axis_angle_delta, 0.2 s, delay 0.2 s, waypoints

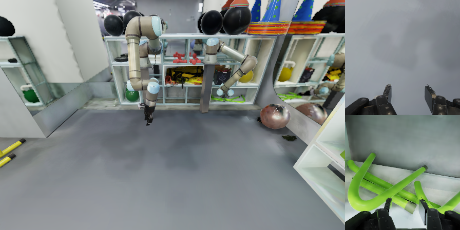R 132 -713 105, 78 -25 -57, -18 -97 18, 46. L -631 380 347, 12 24 -96, 96 22 18, 57. Camera -1538 341 971, 83 -15 -54, -18 -98 -1

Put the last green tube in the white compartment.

right position: -9.1 -7.5 3.0; rotation: -0.78 0.35 -0.51 12.3; gripper: 4.6
left position: 0.0 0.0 0.0; rotation: -0.77 -0.54 -0.33 0.3; gripper: 5.6
